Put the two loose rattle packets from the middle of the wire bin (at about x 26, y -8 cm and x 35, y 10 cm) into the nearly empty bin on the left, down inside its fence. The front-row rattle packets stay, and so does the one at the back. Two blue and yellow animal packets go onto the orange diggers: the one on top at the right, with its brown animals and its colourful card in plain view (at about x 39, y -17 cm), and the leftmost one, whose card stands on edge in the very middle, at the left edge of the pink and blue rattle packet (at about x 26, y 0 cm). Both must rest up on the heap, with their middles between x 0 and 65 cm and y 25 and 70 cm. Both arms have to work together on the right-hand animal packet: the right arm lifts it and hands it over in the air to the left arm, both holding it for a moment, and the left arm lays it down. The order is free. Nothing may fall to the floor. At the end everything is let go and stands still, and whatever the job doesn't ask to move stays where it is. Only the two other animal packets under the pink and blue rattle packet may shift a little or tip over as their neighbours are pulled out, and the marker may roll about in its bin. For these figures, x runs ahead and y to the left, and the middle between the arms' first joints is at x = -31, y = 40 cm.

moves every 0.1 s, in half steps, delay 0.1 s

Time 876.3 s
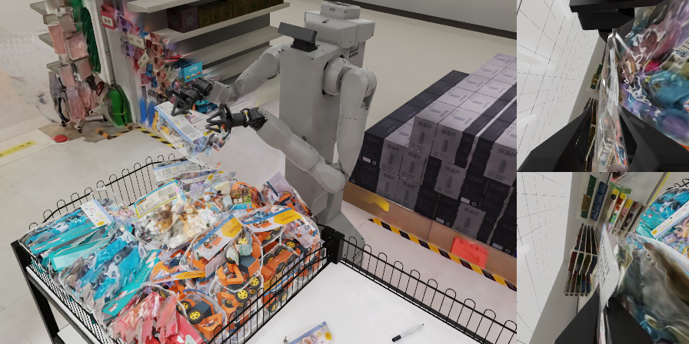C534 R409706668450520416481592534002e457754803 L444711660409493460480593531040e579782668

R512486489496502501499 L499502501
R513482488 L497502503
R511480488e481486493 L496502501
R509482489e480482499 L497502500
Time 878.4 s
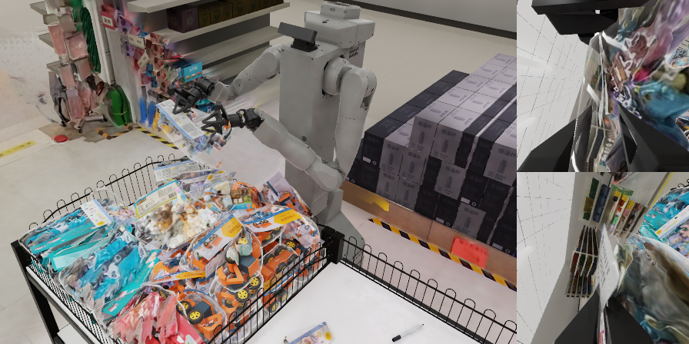C534 R412703666449518416480593532002e454752802 L438711656409496459482593530040e574781670

L468490494
L471496488
L471500488
L477494489
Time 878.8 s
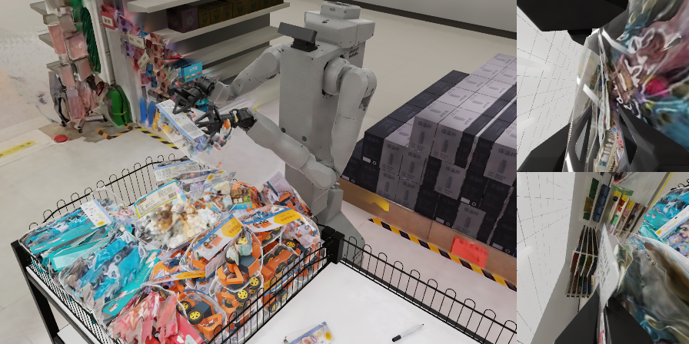C534 R412703666449518416480593532002e454752802 L432712656409497460483594531040e569780671

L483490493
L486492494
L485496492
L485496492
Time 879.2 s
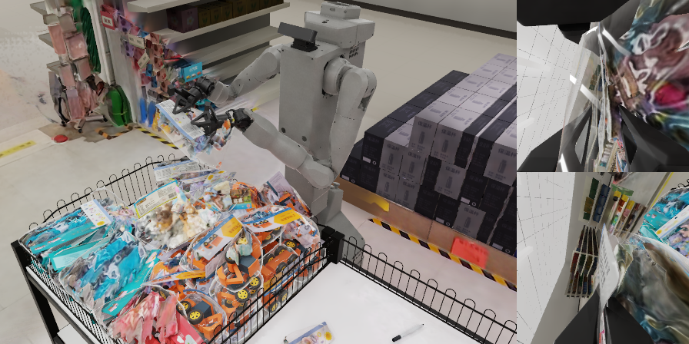C534 R412703666449518416480593532002e454752802 L429711654409496460483594531040e566779671

L485494492
L490494495
L495494497500502500460e494494484
L497494497500502500460e497496481
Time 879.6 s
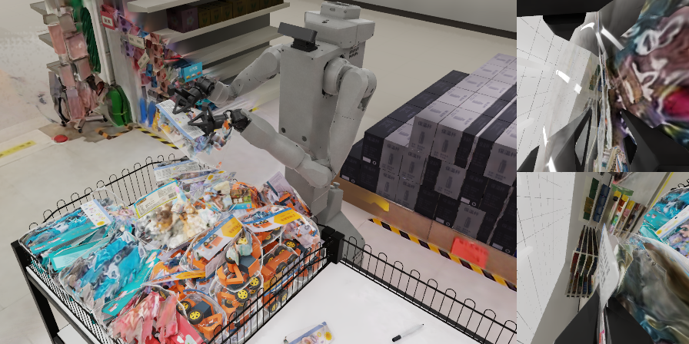C534 R412703666449518416480593532002e454752802 L426711654408496460483593531025e564778671

L499494496497500500475
L500498497
hold
hold
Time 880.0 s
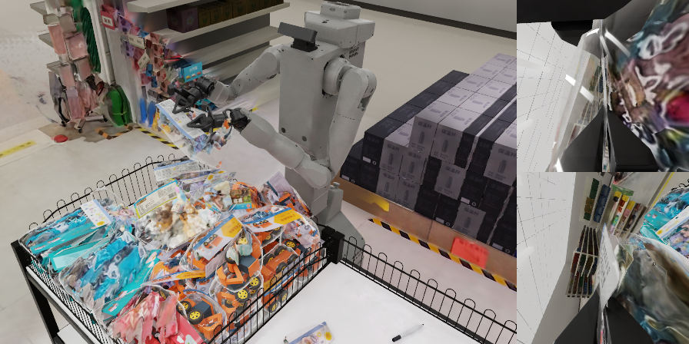C534 R412703666449518416481593532002e454752802 L426710654408496461483594531003e564777669

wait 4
R500502500500502500535
R500502500500500500535
R500500500500500500526
R500502500500500500507 L501496501
L501494501
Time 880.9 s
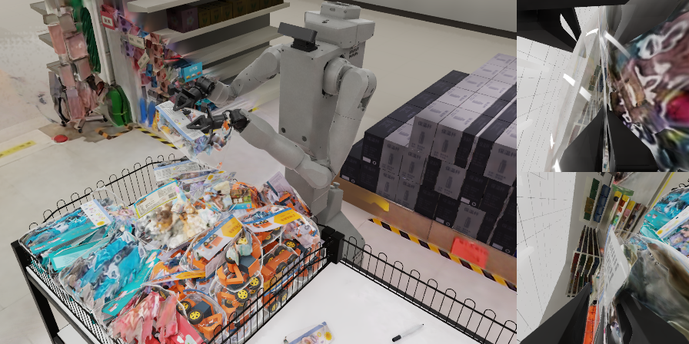C534 R412702666449518416480593532035e454752802 L426711653408497461484594531003e564777669

L501494501
L501496501
R502500506 L506496495
R506498510 L512498489501498501498
R518496529 L533500471503494500498
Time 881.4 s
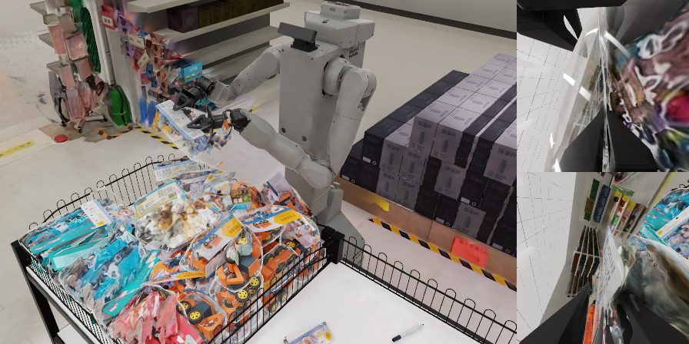C534 R412701667448517416480593531035e455752803 L427710653408496461483594531003e565778668

R527496545 L549502453503492500498
R527500543 L549502453501492499498
R520516544 L549508453503492497498
R511518552 L552508453503492497498
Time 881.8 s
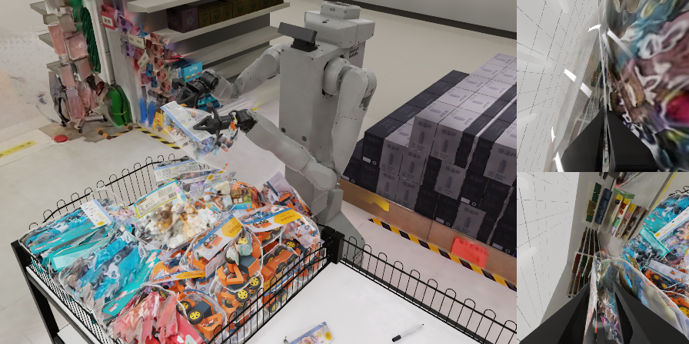C534 R416699675448517416479593531035e460752810 L436709644410497456482593532002e570779666

R506522561e559508554 L558502454503492500498e539514514
R498534558 L558502448503492500498e539514519
R484542557 L560508450501492499498
R474544558 L556508458501494499498
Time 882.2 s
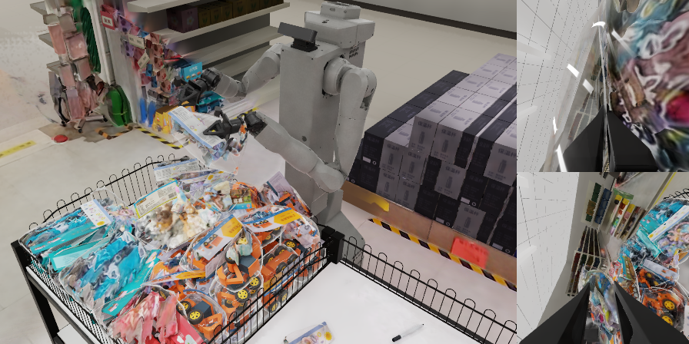C534 R415702687449516416478592531035e471754818 L447709634413498450479592533002e577781667

R474542550 L555506454501492499498e536510511
R481536541e555524507 L558502445501490499498e530510519
R484528536e550526499 L558504451503492497498
R489516523 L555504459504494499498
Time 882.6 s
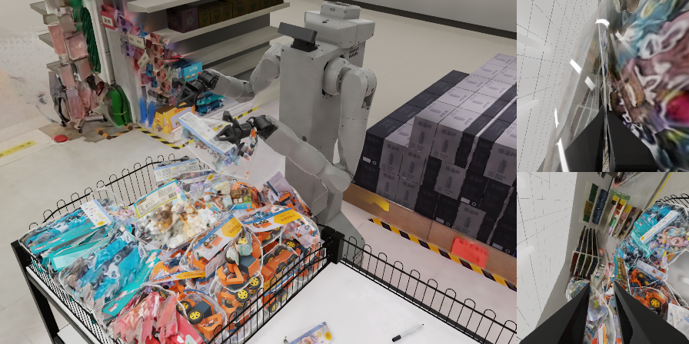C534 R411708696449517416479592532035e481757822 L458709624416499445478592533002e584783668

R494510511 L556506455501492499498
R497506503 L557506449501492499498
L557504449501492499498e529506512
Re506514486 L557504452501492499498e526506517
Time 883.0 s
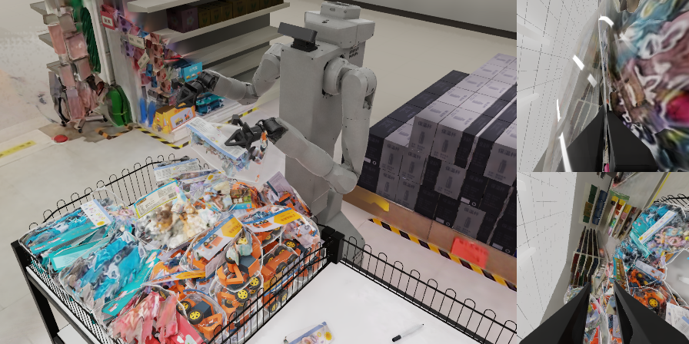C534 R410709697449517416480593531035e484759821 L469710615419501441477592533002e590784668

Re507516483 L556504455503492500498
L555506459504490499498
L556508455506488498498
L557510452504486499498
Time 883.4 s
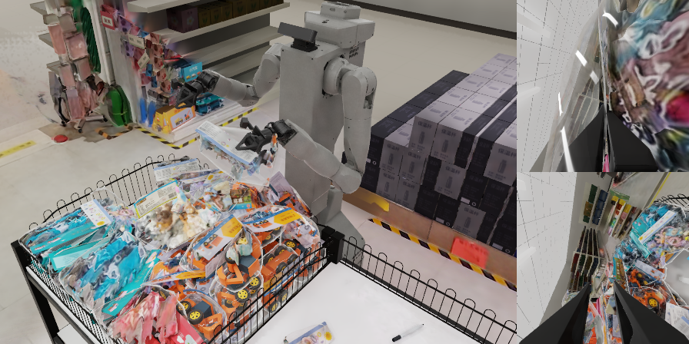C534 R410709698449517416480593531035e485760820 L480710606423503436475591534002e595784669

L558510451504484499498
L558514454506484498498
Re502510487 L558512457506484498498e504504529
Re504510486 L558510454506482498498e497506535
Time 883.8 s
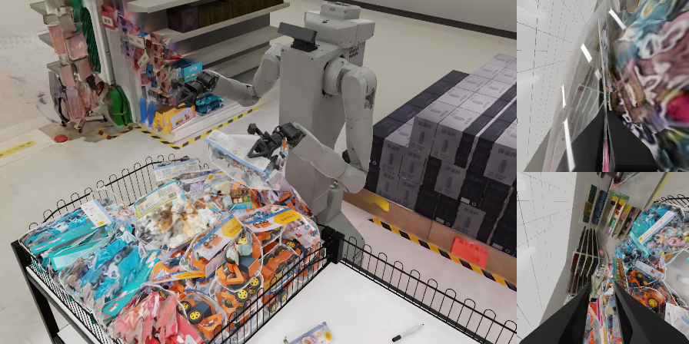C534 R410709698449518416479593532035e485761820 L492712595431506427473590533002e599785671

L556512455507480499498
L553514461508482500498
L556514458507482499498
L562512450506480500498e487504528
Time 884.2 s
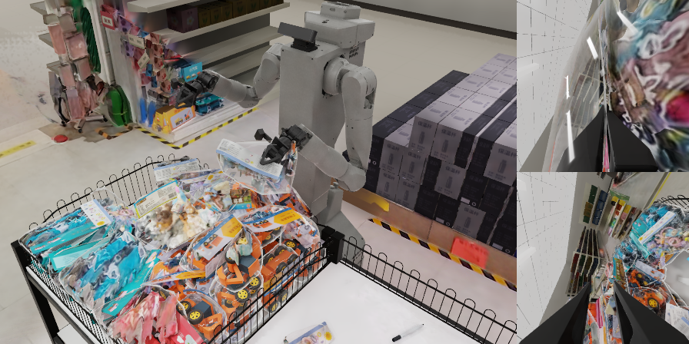C534 R409709698449517416480593531035e485761819 L503714586442510419469589534002e598785674

L558510454504482499498e478504533
L553512458507484499498
L552514459507484499498
L555512456507482499498e482500513
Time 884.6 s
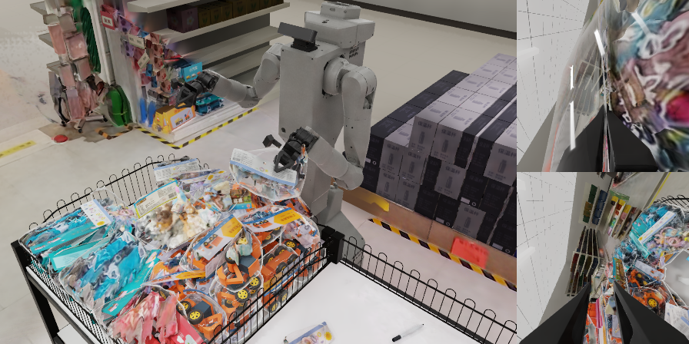C534 R409709698449517416480593531035e485761819 L514715577451514414465587534002e596785678

L562512450504480499498e476500516
L557518452507482499498
L548518457507486499498
L545530457507488499498
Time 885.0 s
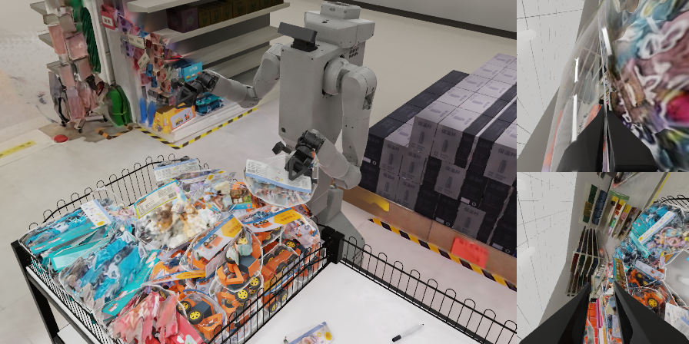C534 R409709698449517416480593531035e485762819 L526717568463517409461587532002e594785679

L549538456504486499498e498502518
Re503508492 L545544460504488499498e499502523
Re503508492 L536552465504492499498
L535560467504494499498
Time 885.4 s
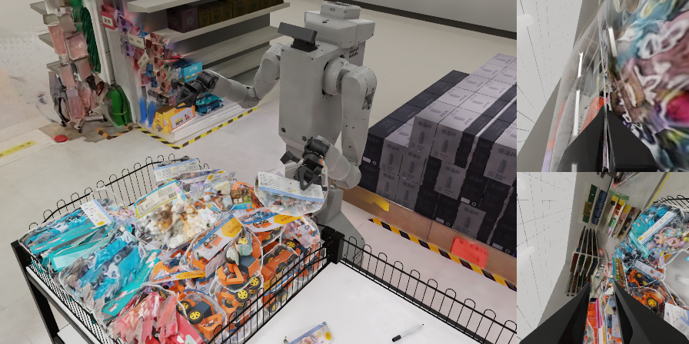C534 R409709698449517416480593531035e486762818 L535723559471518406458586529002e594785680

L539560465504492499498
L542562463504492499498
L539562465504492499498
L539560465504492499498e527502506
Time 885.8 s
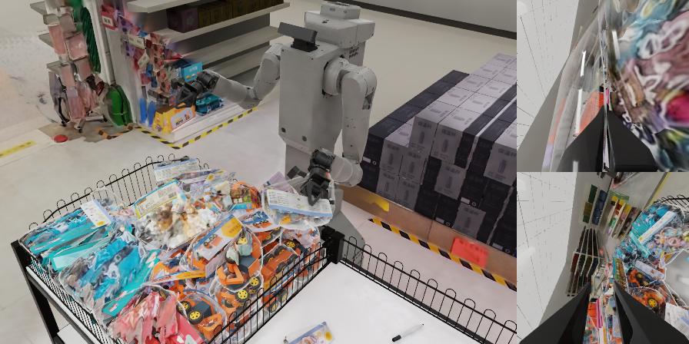C534 R409709698449517416480593531035e486763818 L544735552477521405457586529002e597786683

L539558465504492499498e530500500
L540558464504494499498
L546556462503492497498
L542556463503492497498
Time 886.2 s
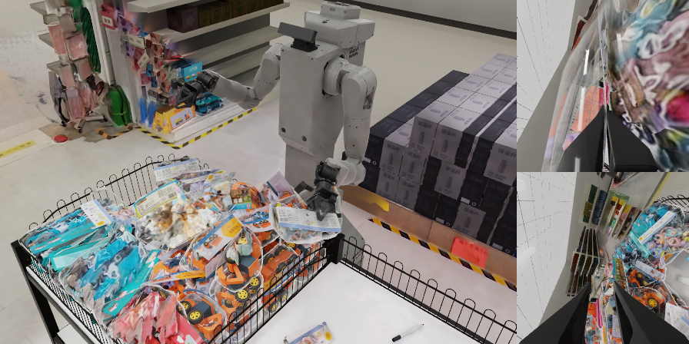C534 R409709698449517416480593531035e486763818 L552745544482523404456585528002e600786684

L538558464503492497498
L538556464504492499498e523500493
L543556464504492499498e526500490
L543554464503492497498
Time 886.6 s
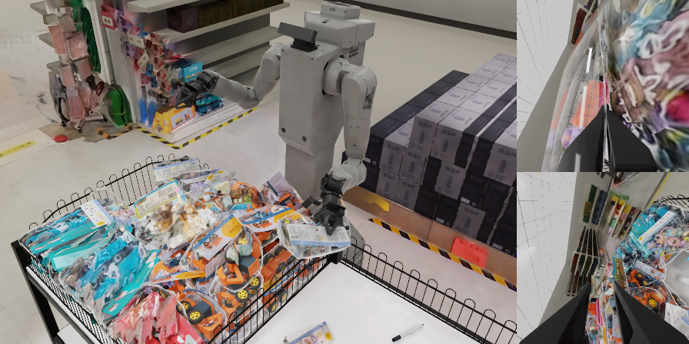C534 R409709698449517416480593531035e486763818 L558755538486525404454584529002e601786684

L547554463502492496498
L540558464504492499498
L538558464504494499498
L542554463503492500498e515498484
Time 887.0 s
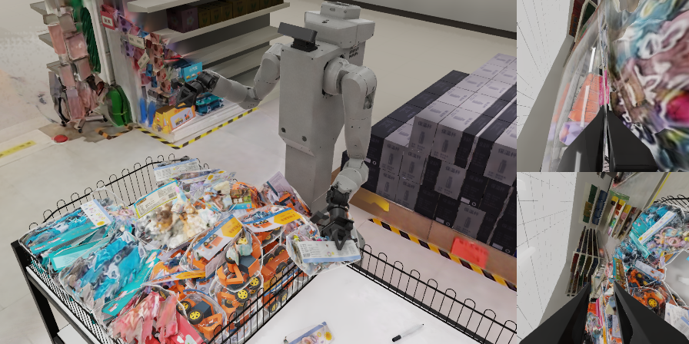C534 R409709698449517416480593531035e486763818 L568766531493527404454584527002e603786682

L539550463501492499498e515498481
L543552461503492497498
L546552462503492497498
L543552461501492499498
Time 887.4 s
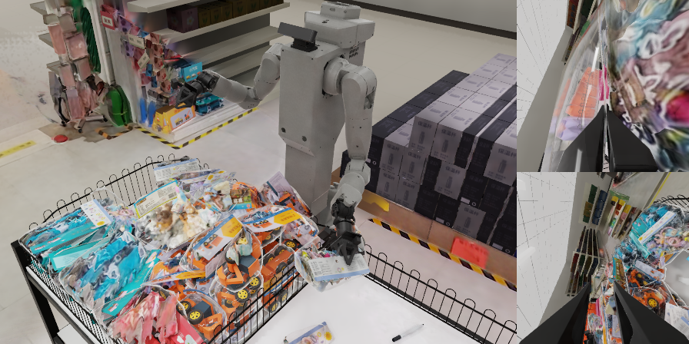C534 R409709698449517416480593531035e486763818 L576777524499529404452584526002e604786679

L538550461501492499498
L539550463503492500498
L540548461503494500498
L542550460501492499498
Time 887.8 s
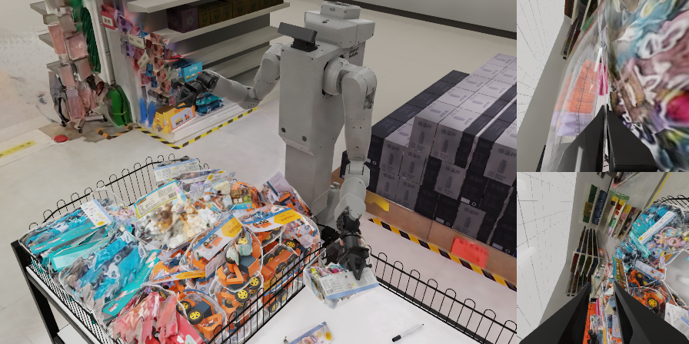C534 R409709698449517416480593531035e486763818 L584787517504531405451584525002e603785675

L543550459501492499498
L540550461503492500498e508494466
L540548461503492500498e509494465
L545546460503492497498
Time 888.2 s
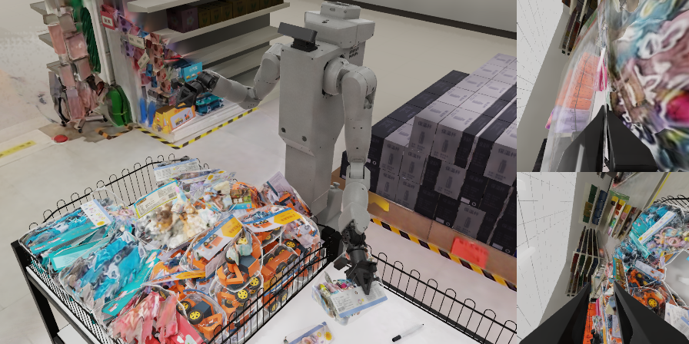C534 R409709698449517416480593531035e486763818 L591797510509533406450583524002e603784669

L545548460501492499498
L542548460501492499498
L542548460503492500498
L540548461503494500498
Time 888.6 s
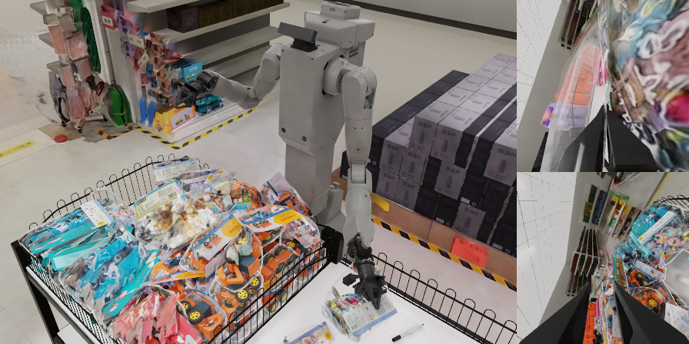C534 R409709698449517416480593531035e486763818 L600808502515534407449583522002e602783662

L543546459501494499498
L543546461501492499498
L528526475
L517526483
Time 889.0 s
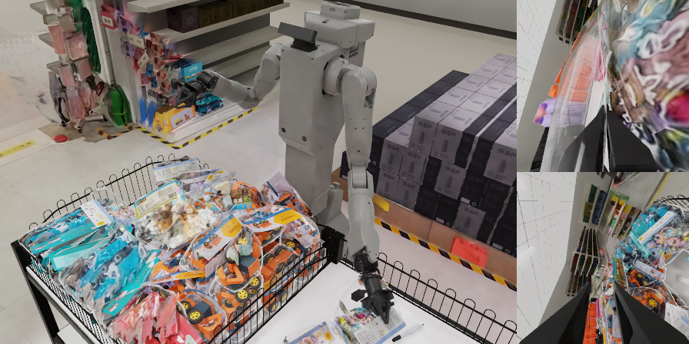C534 R409709698449517416480593531035e486763818 L608817496520536409449583521002e602781655

L515528484
L518536487
L519530491
L519522491500498500498
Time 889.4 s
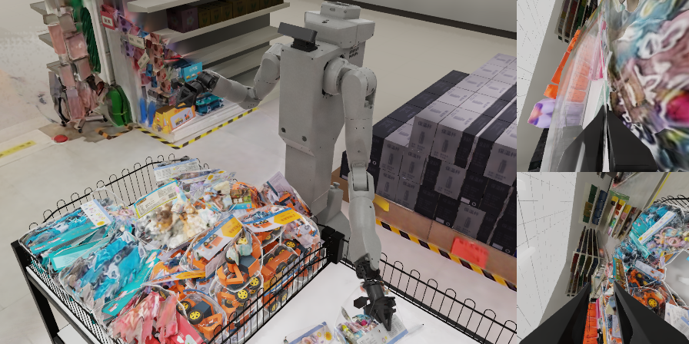C534 R409709698449517416480593531035e486763818 L609823495519535409449583521002e601779651

L512514489
L508506491
L507506493
L510510494
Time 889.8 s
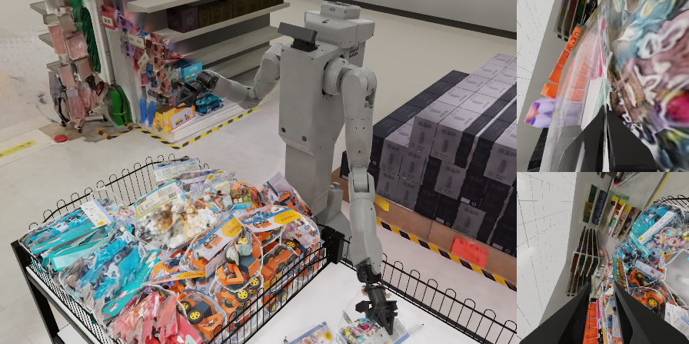C534 R409709698449517416480593531035e486763818 L610825493520535409449583521002e601779649

L512512495
L512512495
L509510498
L507506499
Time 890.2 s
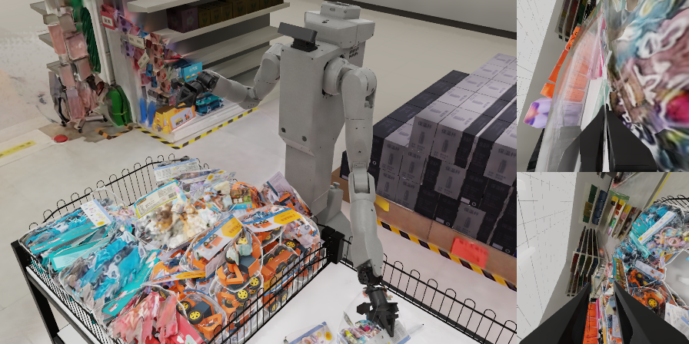C534 R409709698449517416480593531035e486763818 L611826492520534408448583520002e601778648

L506504500
L506504500
L504504502
L504504502
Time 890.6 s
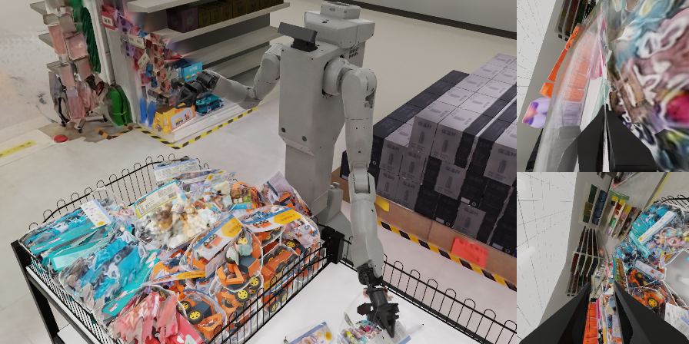C534 R409709698449517416480593531035e486763818 L612826492520535408448583520002e601778648

hold
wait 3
L500500500500498500534
L500500500500498500534
L499500501500500500526
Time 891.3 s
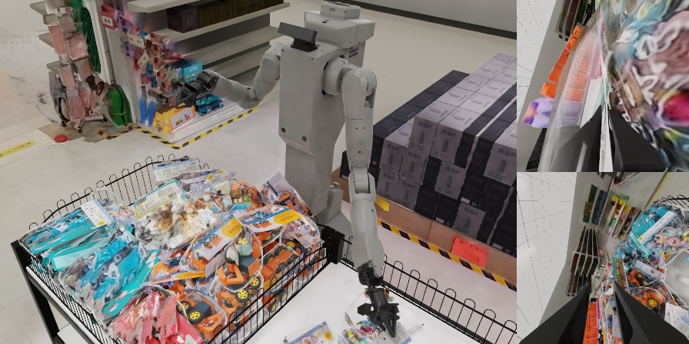C534 R409709698449517416480593531035e486763818 L612827492520534408448583520029e601778647

L494500500500500500506
L496500498
hold
hold
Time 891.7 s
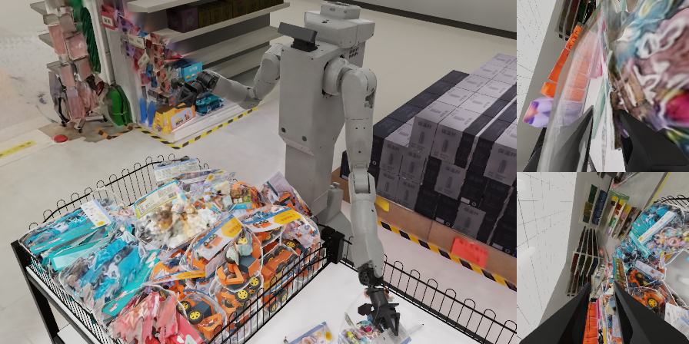C534 R409709698449517416480593531035e486763818 L612826492520534408448583520034e601778648

L497498511
L496494522
L491482541
L487484560
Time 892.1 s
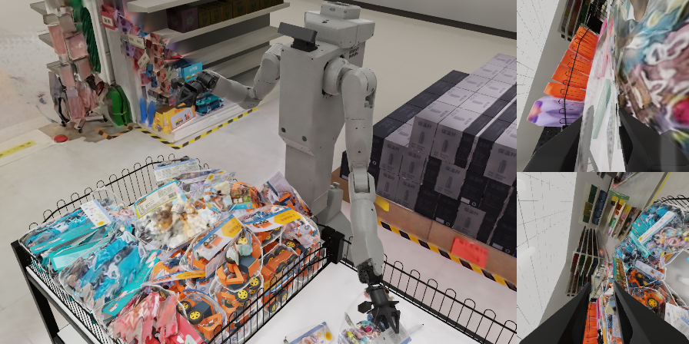C534 R409709698449517416480593531035e486763818 L612821493521532408448584517034e601779651

L485486570
L485478564
L485454543
L483440526
